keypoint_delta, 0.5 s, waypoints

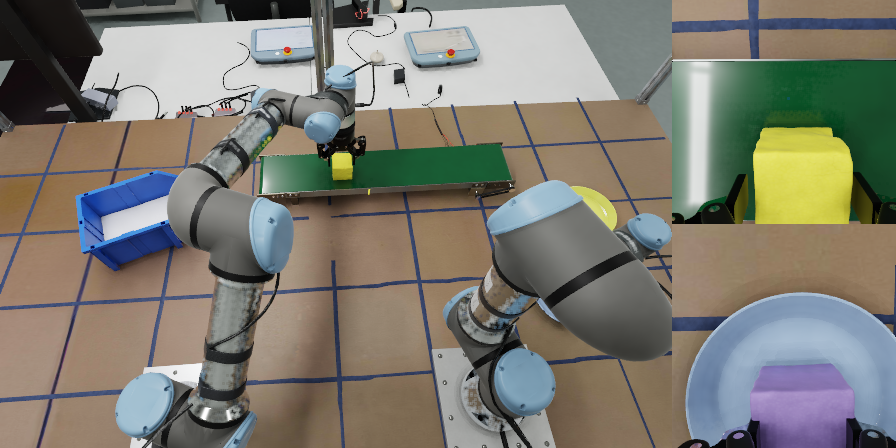R 611 1043 412, 0 100 0, 100 0 6, 52. L -4 969 794, 0 100 0, 100 0 6, 71. Camera 1096, -2 86 51, 100 2 0

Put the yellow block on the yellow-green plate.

R453427529466500496536500502 L413414455515499500484499499
